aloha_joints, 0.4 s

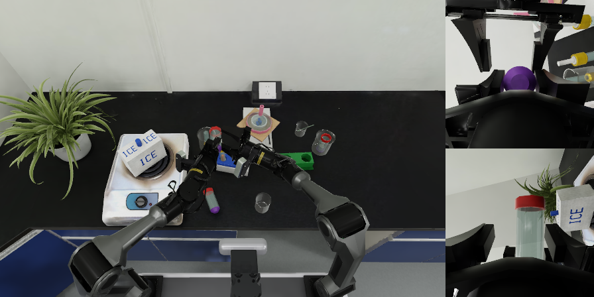R joints 23 106 -71 -53 -52 -32, 415 28 297, 47 88 9, -16 19 -97, 62. L joints -42 84 -59 -73 -20 -19, 383 51 293, 91 -36 -22, -18 15 -97, 38. Camera -117 17 998, 57 1 -82, 0 -100 -2
[-0.727, 1.460, -1.021, -1.280, -0.353, -0.328, 0.44, 0.396, 1.850, -1.233, -0.929, -0.911, -0.555, 0.72]

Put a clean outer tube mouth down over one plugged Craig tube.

[-0.657, 1.425, -1.020, -1.255, -0.205, -0.131, 0.00, 0.273, 1.670, -1.028, -1.116, -0.986, -0.508, 0.72]
